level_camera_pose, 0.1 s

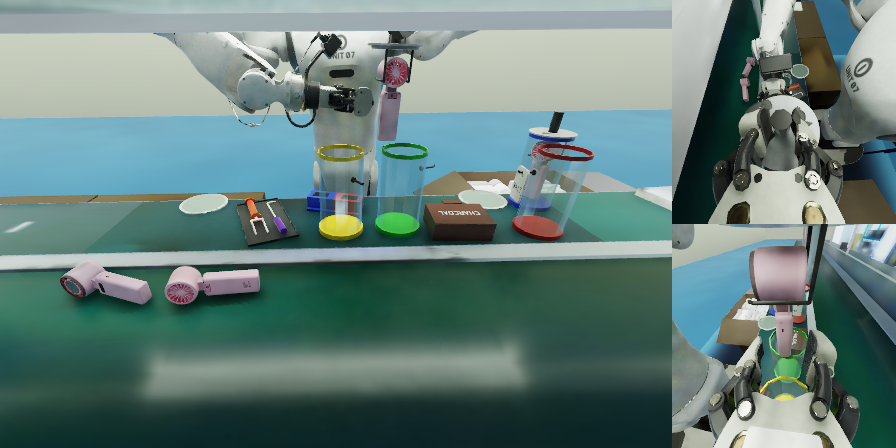R 70 103 751, 98 10 14, 14 0 -99, 57. L 121 -40 765, -91 42 3, 2 -1 100, 24. Camera 441, 0 50 87, 100 1 0
R518526438598510514514500401057 L530490441409542503502499600024

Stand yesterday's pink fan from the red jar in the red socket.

R524527439599511513513500401058 L530490441409542502502499600000
